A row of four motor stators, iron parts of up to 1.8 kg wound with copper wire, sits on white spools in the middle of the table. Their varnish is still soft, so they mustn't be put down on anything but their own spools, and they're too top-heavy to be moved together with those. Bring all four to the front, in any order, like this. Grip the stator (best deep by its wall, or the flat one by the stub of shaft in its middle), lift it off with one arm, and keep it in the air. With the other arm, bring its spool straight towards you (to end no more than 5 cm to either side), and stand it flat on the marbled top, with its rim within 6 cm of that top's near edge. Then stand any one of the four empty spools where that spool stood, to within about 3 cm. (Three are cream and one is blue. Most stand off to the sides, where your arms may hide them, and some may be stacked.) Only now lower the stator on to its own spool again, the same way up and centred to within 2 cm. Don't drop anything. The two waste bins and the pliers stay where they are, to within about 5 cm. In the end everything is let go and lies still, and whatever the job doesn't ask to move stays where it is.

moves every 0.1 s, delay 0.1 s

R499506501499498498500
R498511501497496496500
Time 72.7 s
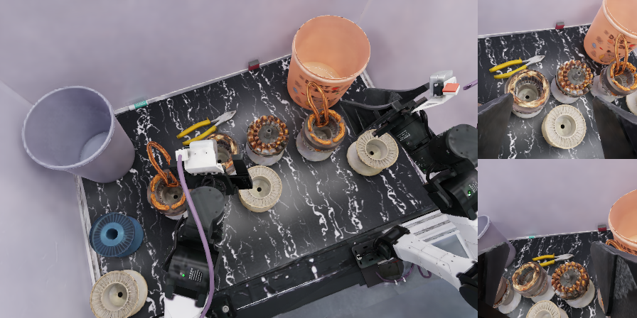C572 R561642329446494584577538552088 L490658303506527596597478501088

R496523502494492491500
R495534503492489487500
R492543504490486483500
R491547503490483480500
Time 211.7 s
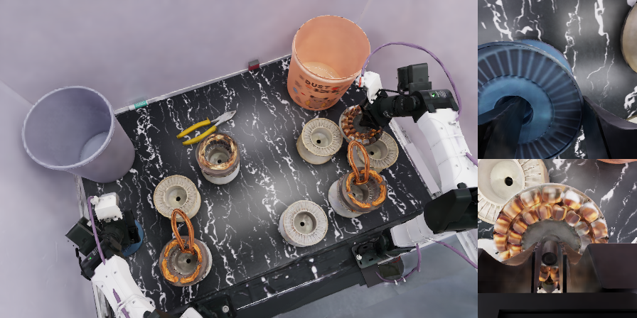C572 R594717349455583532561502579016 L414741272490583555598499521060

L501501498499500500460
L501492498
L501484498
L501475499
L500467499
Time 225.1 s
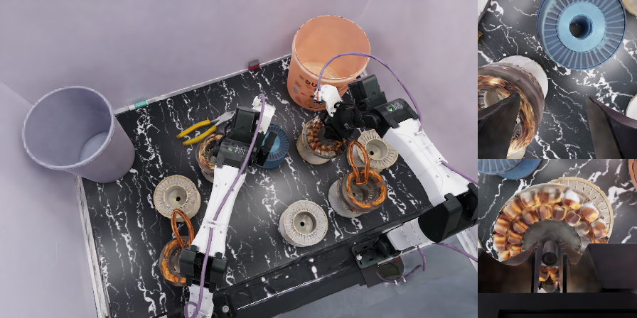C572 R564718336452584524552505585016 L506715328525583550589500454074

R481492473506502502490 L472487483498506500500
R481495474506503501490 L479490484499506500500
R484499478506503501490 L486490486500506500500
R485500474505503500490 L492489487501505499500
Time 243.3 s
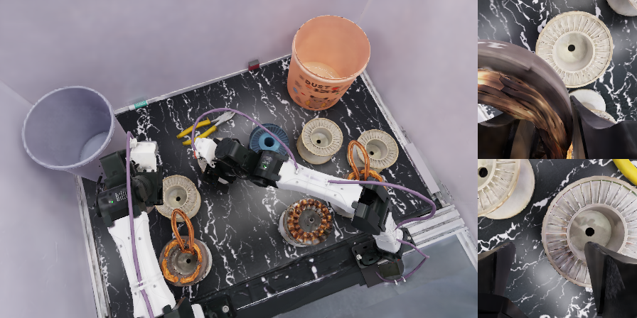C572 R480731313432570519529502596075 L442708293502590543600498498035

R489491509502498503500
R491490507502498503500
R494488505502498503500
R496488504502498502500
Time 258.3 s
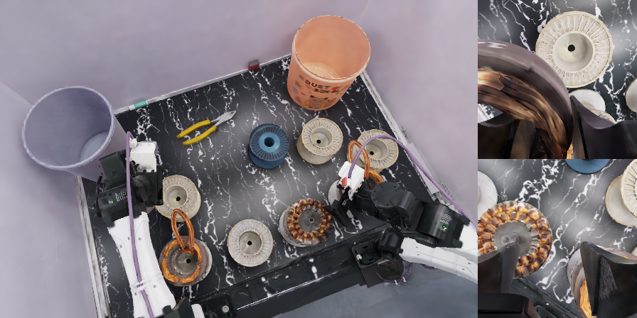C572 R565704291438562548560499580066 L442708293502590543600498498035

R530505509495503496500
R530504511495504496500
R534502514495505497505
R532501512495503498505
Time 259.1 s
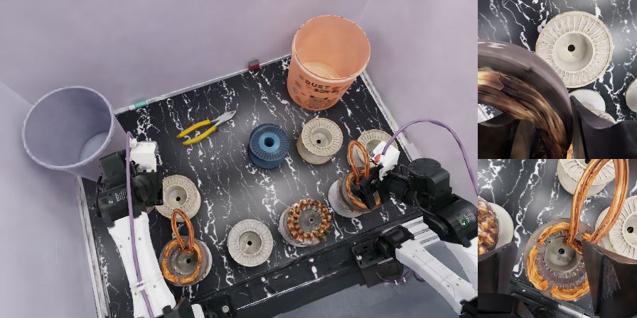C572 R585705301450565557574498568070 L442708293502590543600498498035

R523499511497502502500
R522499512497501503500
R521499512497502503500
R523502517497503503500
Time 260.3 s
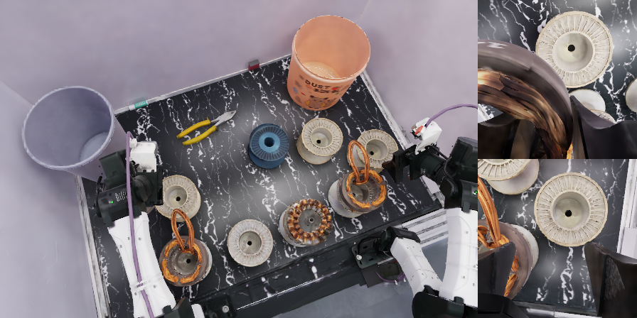C572 R613711319467565569589497545074 L442708293502590543600498498035

R514522531501504505500
R518524535502505505500
R514522529501505506500
R512521528501505506500
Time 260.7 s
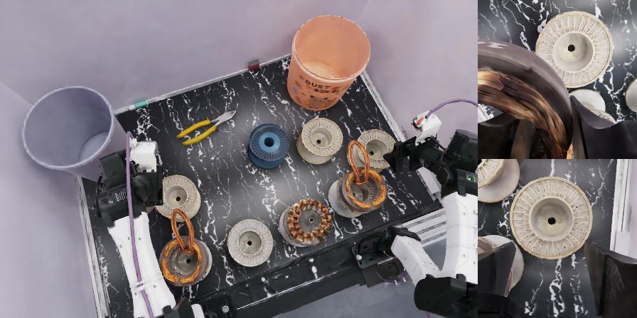C572 R618717327470564570591497542074 L442708293502590543600498498035

R509518527502505506500
R509520526501505506500
R509521523500505506500
R509519519499505505500
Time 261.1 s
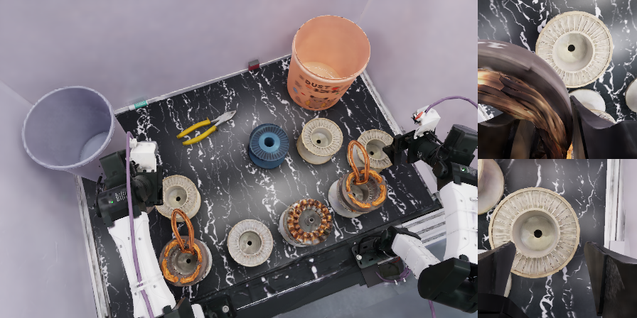C572 R620722335471561573592497539074 L442708293502590543600498498035

R507513513499504504500
R506513511499504504500
R505514508498504505500
R504516508497504505500
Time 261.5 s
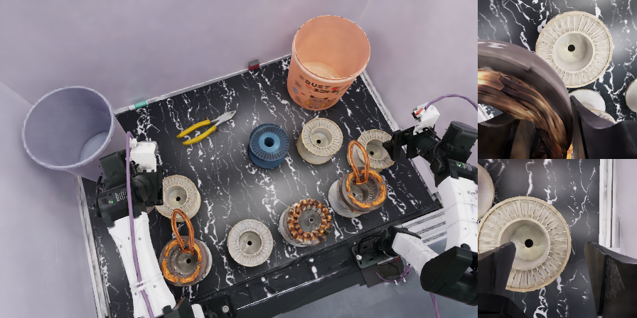C572 R622723338473560576593496537074 L442708293502590543600498498035

R504517507496504505500
R504517507497504505500
R504517507497503505500
R503516505496503505500
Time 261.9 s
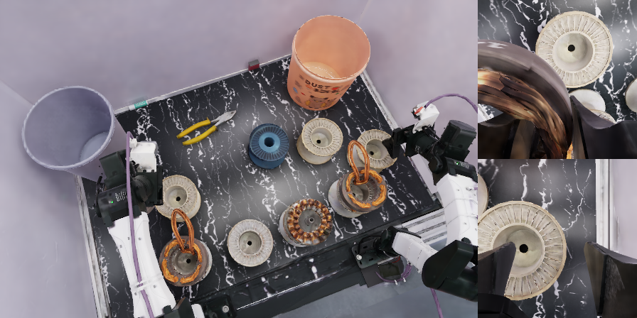C572 R623725340474559576593496535074 L442708293502590543600498498035

R502513503496503505500
R501511501496502505500
R501510500497502505500
R500510500496502505500
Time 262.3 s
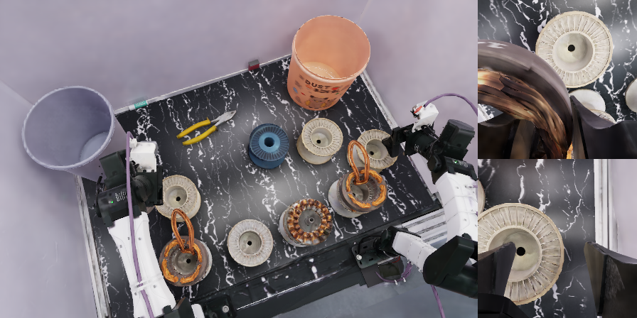C572 R623726341474559576594496535074 L442708293502590543600498498035

R500511500496502505500
R500510499496502505500
R500507499497501503500
R499502499
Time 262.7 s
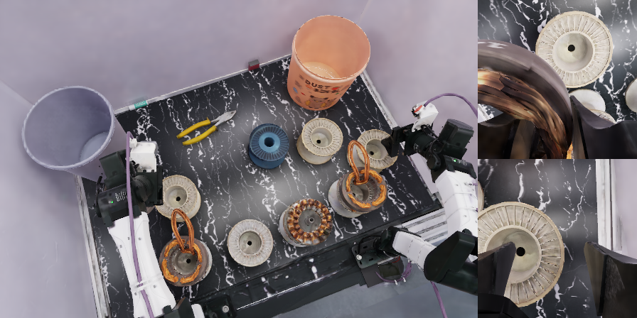C572 R624729341474561575595500532074 L442708293502590543600498498035

R498500499
R498500499
R498500500
R498500500
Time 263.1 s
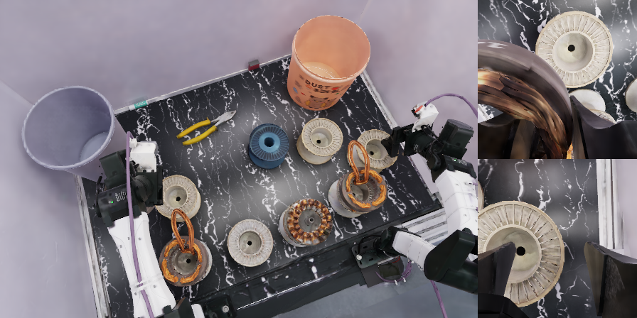C572 R624729341474561575595500532074 L442708293502590543600498498035

hold
hold
R499505500498499500500
R499509501497499499500
R499518502493500498500
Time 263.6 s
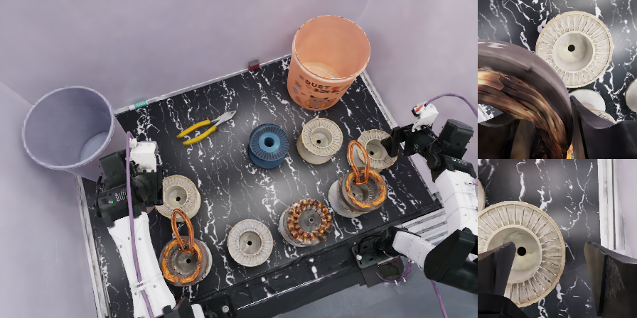C572 R624730341473561574594502533074 L442708293502590543600498498035

R499524502491500496500
R500525502490500495500
R502523501491500494500
R504515501494501494500
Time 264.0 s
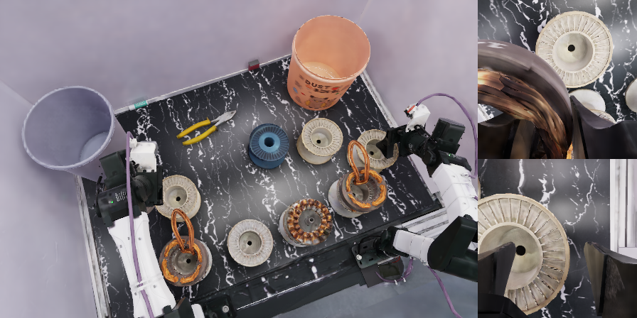C572 R622738341472569567594506533074 L442708293502590543600498498035

R505509502496501493500
R504505502497500494500
R503505502497500494500
R504502502498499495494
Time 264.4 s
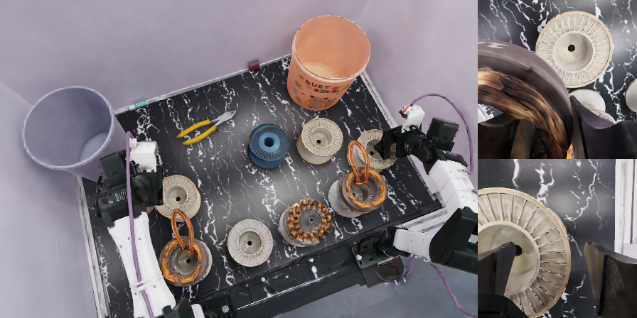C572 R623741340474572565595505532074 L442708293502590543600498498035

R503499502499499495494
R503497503500499495495
R503496503500499495500
R503496503500499495500
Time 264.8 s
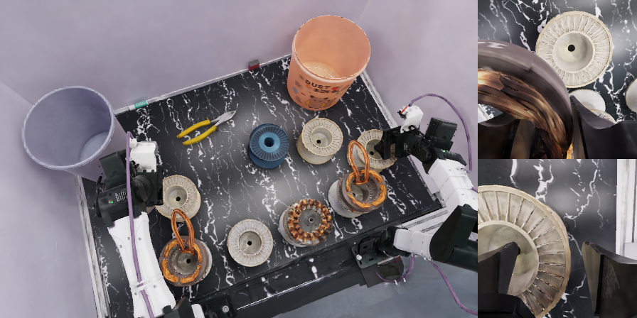C572 R623742340475573564595505532069 L442708293502590543600498498035

R503496503500499495500
R503496503501499496460
R503496503501500497460
R502497502500500499460
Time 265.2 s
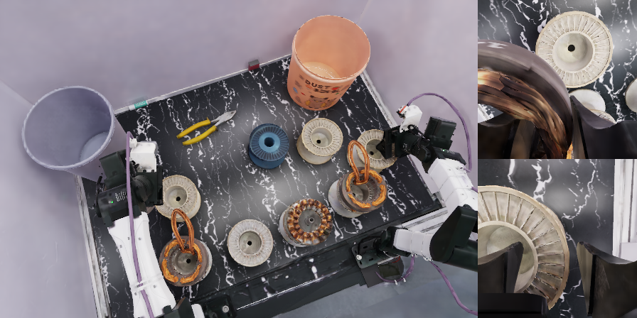C572 R623742341476573564594502533038 L442708293502590543600498498035

R501498501500500499462
R501498501500500500463
R500499501501500500463
R500490501
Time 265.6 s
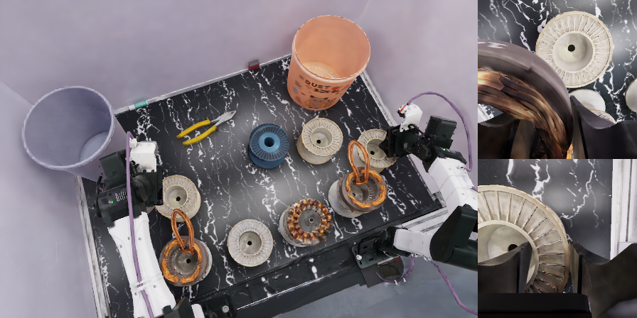C572 R623741341477574563595502533038 L442708293502590543600498498035

R500482501
R500473501
R500467501
R498473500
R498481498
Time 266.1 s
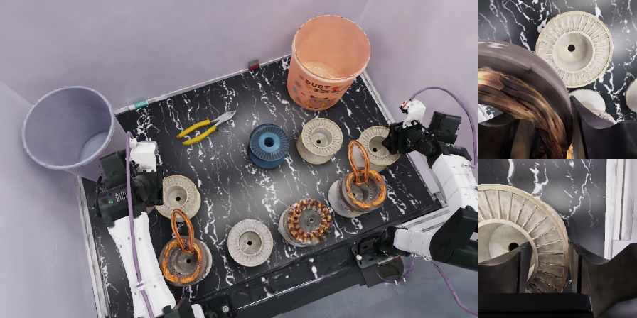C572 R624735342478575562595501533038 L442708293502590543600498498035

R497488497
R498491497
R498490499503500501490
R498489501504500501490
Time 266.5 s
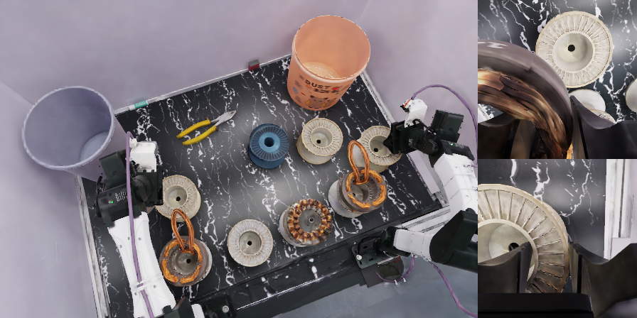C572 R624735341477576561595502533038 L442708293502590543600498498035

R498490501504500501490
R499493501
R499497501
hold
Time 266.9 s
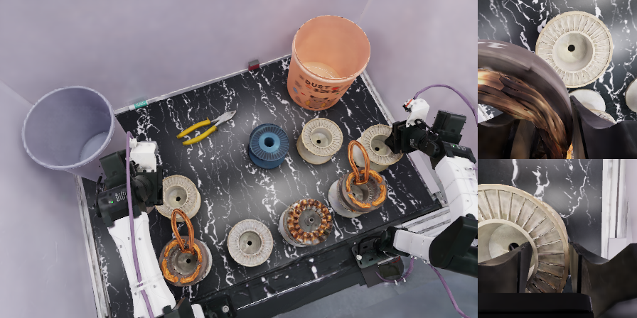C572 R624732341478574564594500533038 L442708293502590543600498498035

R498501501
R498501501
R498501501
hold
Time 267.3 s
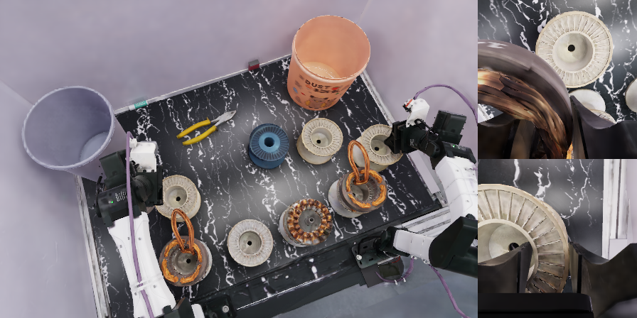C572 R623732341477574564594501533038 L442708293502590543600498498035

hold
hold
hold
R499493506
R498486512
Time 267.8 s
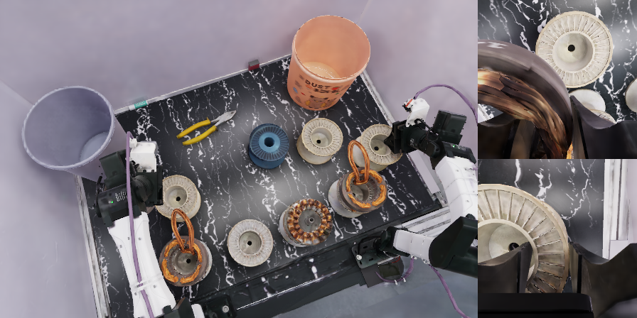C572 R623732341477573564594501533038 L442708293502590543600498498035

R494470522499499500490
R490458531498497500490
R479452532496496499490
R472453528494496499490
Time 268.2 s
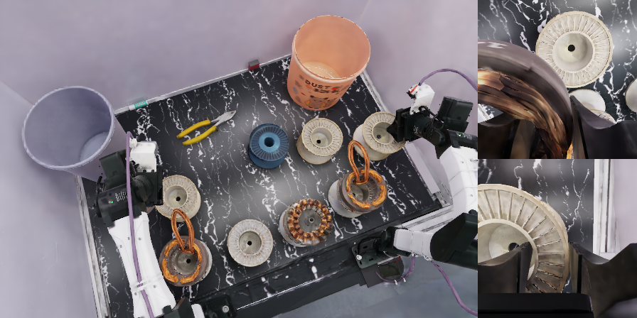C572 R621718352475570567593499536038 L442708293502590543600498498035

R461461519492496499490
R455467513491496499490
R455480504490498499490
R458489497491499499490
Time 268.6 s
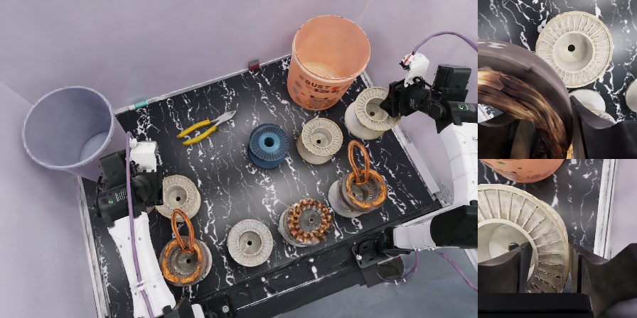C572 R606702361468569565589499545038 L442708293502590543600498498035

R463495494491500498490
R478500494493502497490
R476499497495501497490
R473499496496501497490
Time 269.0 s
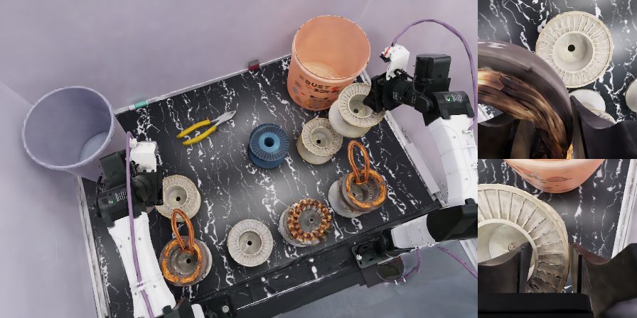C572 R595699360465571561587502549038 L442708293502590543600498498035

R464497496496500497490
R472497498497500497490
R473498497498501497490
R473500496498502497490
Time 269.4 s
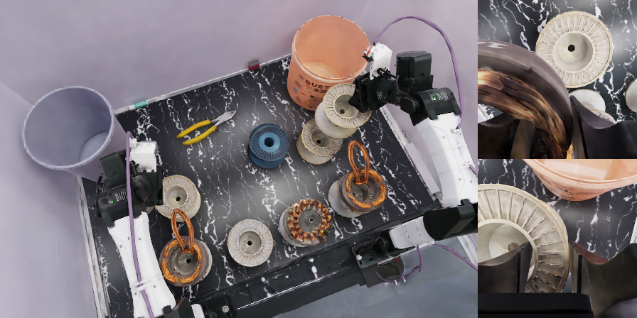C572 R582697359461571559585503553038 L442708293502590543600498498035

R466499495498501497490
R471499497499501497490
R471499497499501497490
R472499497500502497490
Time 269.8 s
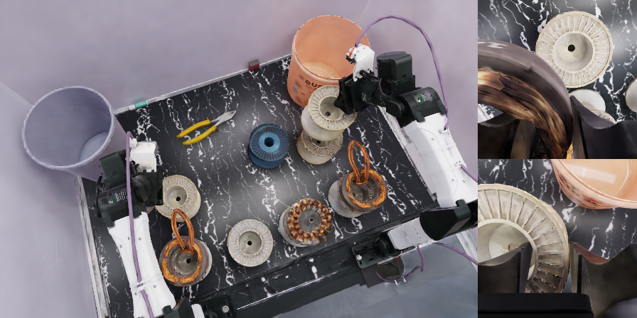C572 R571696356459571557583503556038 L442708293502590543600498498035

R466498496500501497490
R472499497500501497490
R472499496500501497490
R472500496501502497490
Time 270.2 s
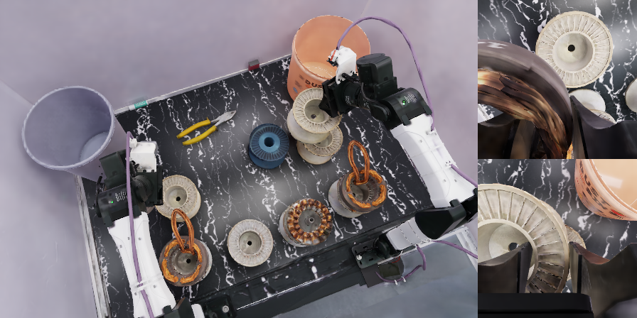C572 R559694354456571556581503559038 L442708293502590543600498498035

R466500495501502497490
R472501496501502497490
R471500496502502498490
R472500497502503498490
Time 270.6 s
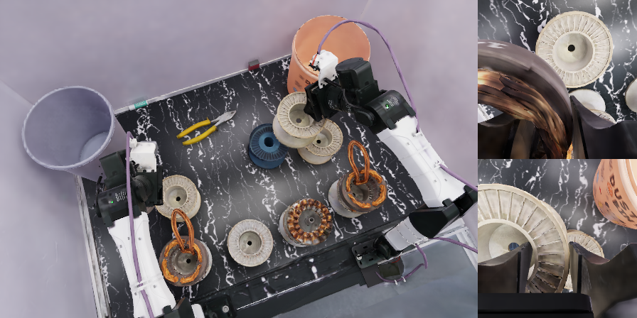C572 R548695351454571554578504562038 L442708293502590543600498498035

R465498495503502498490
R471498498503502498490
R470499496503502498490
R471500497504503498490
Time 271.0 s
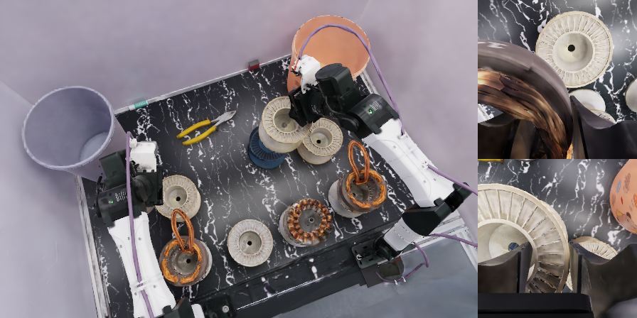C572 R537694347452570552576504565038 L442708293502590543600498498035

R464499495504503498490
R471500496504502499490
R469501496504502499490
R471503498504503499490
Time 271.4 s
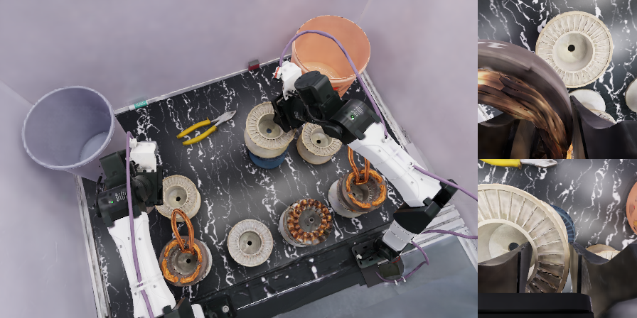C572 R526695343450570551574504567038 L442708293502590543600498498035

R463502498505502499490
R470502500505502499490
R468504498504501499490
R468506499504502499490
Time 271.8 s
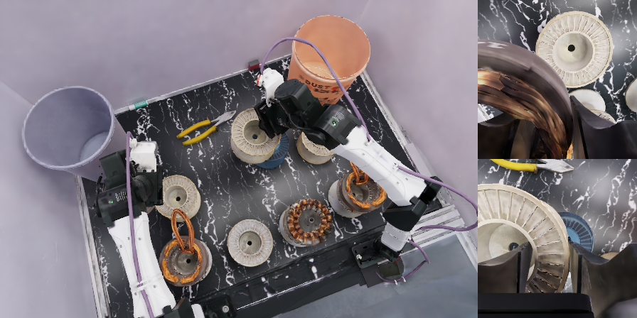C572 R516697340449570550572503569038 L442708293502590543600498498035

R462506500505501500490
R471507500505501499490
R471514499504500498490
R471516502504500499490
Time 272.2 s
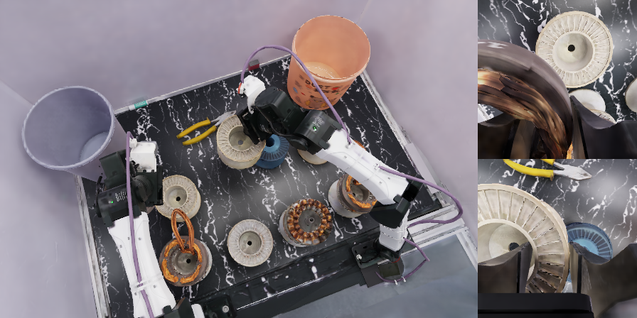C572 R505701337447570548569503572038 L442708293502590543600498498035

R466518505505499500490
R472515504504500500490
R475521505504498499490
R478524507503497499490
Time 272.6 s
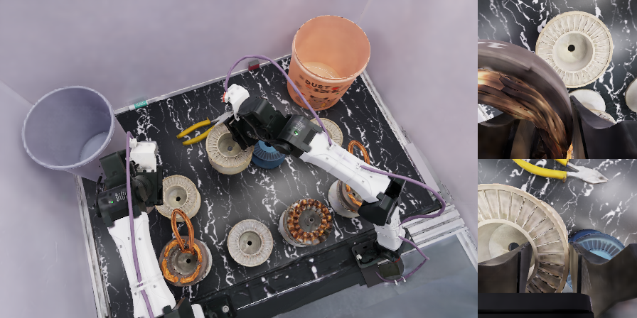C572 R498709336446571545566503575038 L442708293502590543600498498035

R476529510504496499490
R480524508503496499490
R481530507503494498490
R482533506503493498490
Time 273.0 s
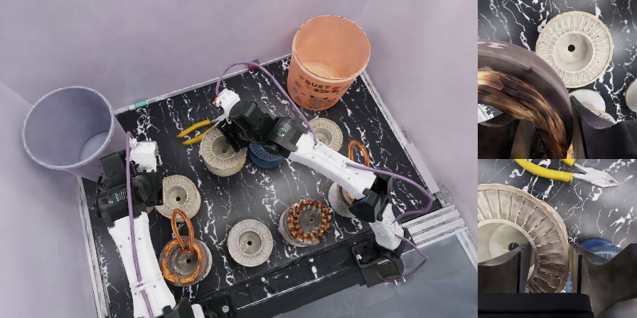C572 R493718338446573542564503577038 L442708293502590543600498498035

R481537507503492498490
R485534506503493497490
R488543505502494496490
R490548504501494495490
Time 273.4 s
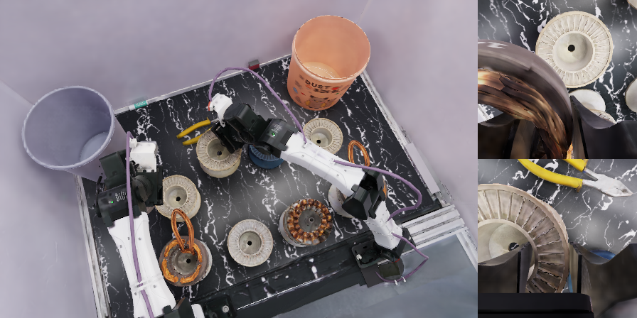C572 R489725339443573539560504580038 L442708293502590543600498498035

R491544504502494496490
R492540504503495497490
R496536504503497497490
R497528504503498498490
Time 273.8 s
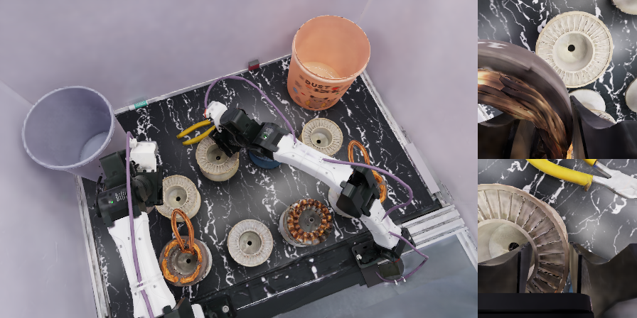C572 R487737339444574536557504582038 L442708293502590543600498498035

R497523504504499498490
R498518504504499498523
R499516503503499498523
R500513503503499497522
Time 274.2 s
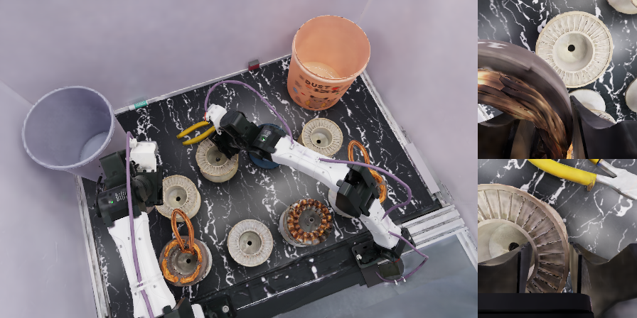C572 R486738340442573536556504583057 L442708293502590543600498498035

R502514501502499496500
R505516500502500495500
R505517500502500494500
R505517500501500495500
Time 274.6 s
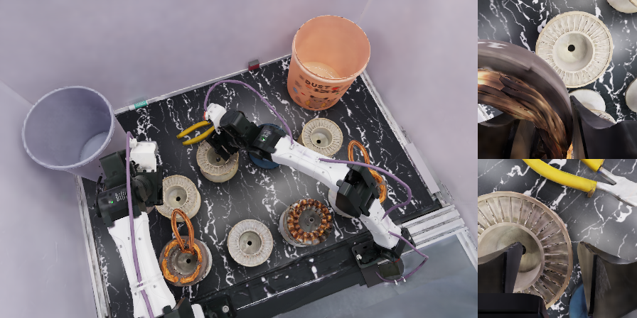C572 R485738340441572536556504583059 L442708293502590543600498498035

R506506500502500496500
R506496499502500498500
R506479499503501501500
R505463499504501504500
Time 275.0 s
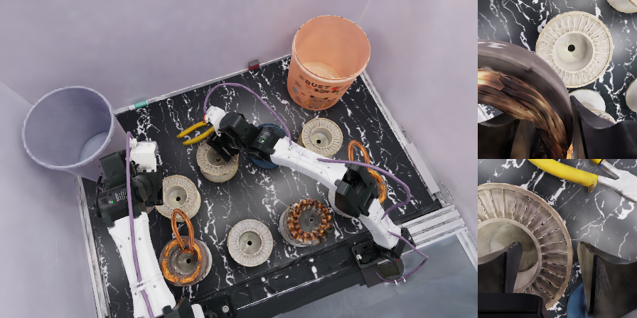C572 R487742340443574536555502584059 L442708293502590543600498498035

R505455498505501505500
R505446498506501507500
R504447499506501507500
R503455499505501506500
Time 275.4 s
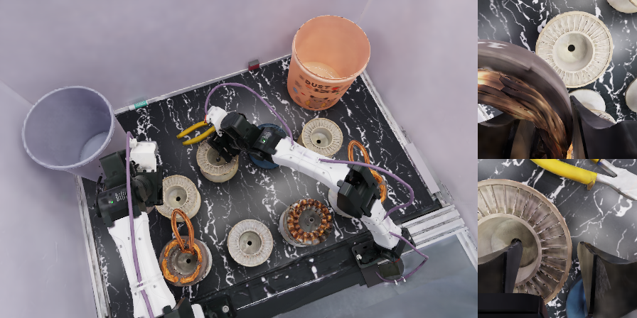C572 R487737339442572537555502584059 L442708293502590543600498498035

R502465500504501504500
R502473500503501503500
R502474500503501503500
R502474500503501503500
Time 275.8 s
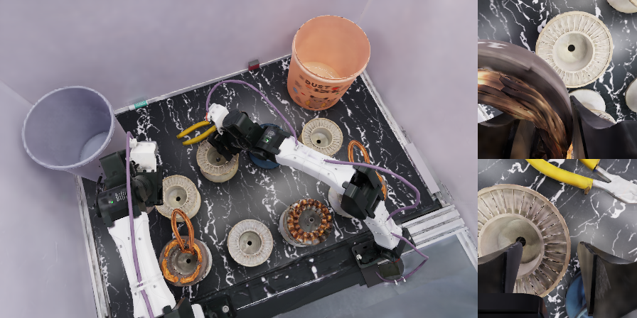C572 R487735339441571538555501584059 L442708293502590543600498498035

R502475500503501503500
R502477500502501503500
R501485499
R501496499
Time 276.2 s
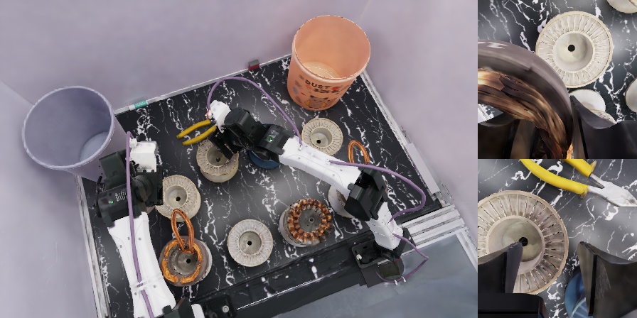C572 R488727339438567540555501583059 L442708293502590543600498498035

R501505500
R501508500
R499507500
R499506501
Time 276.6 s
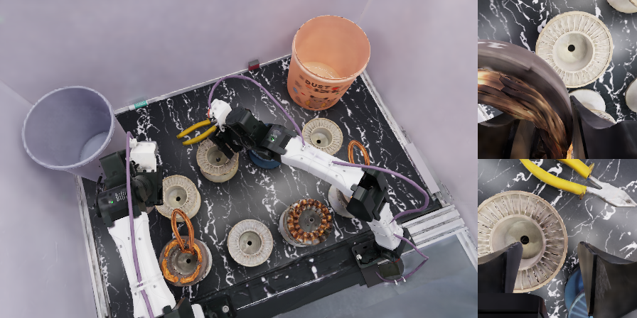C572 R488727339439568540555501583059 L442708293502590543600498498035

R499505501
R498505501
R498505501
R498505501
R499505501
R499505501
R499506500
R499506500
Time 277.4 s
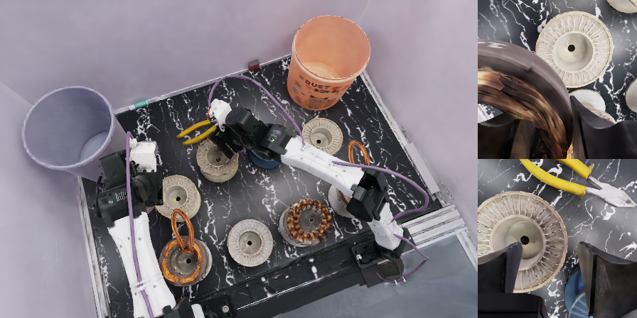C572 R488727339439568540555501583059 L442708293502590543600498498035

R499504500
hold
hold
hold
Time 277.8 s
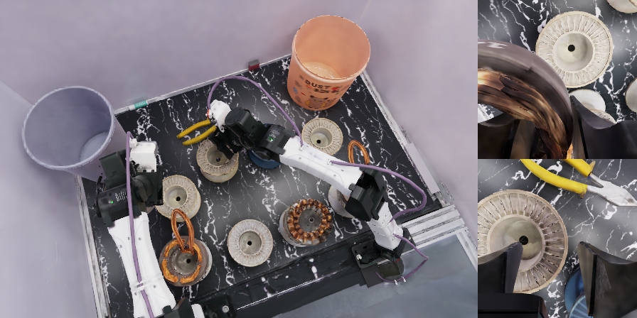C572 R488729339439569540555501583059 L442708293502590543600498498035

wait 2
R504492499 L505491498501501500490
R508485497 L510483496503503500490
R518472494 L522470491504505500490
R526458491 L534457485506507500490
R532447489 L544452480507508500490
R534440487 L550450477509509500490
R533447488 L546457475508507499490
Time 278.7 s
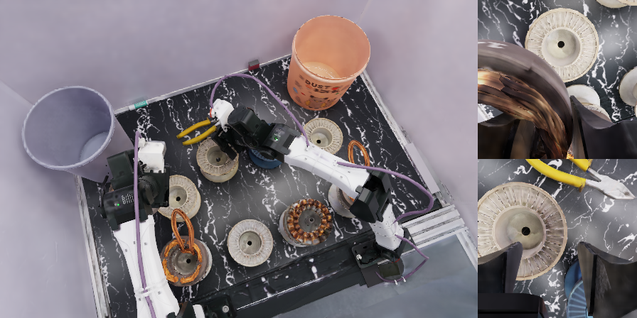C572 R492719337439568540556501583059 L451700291505589546599499490035

R531463491 L543468473505505498490
R528478492 L542478476502503498490
R524486493499499497500 L538485481501503498490
R520490493499499497500 L540491482500503499490
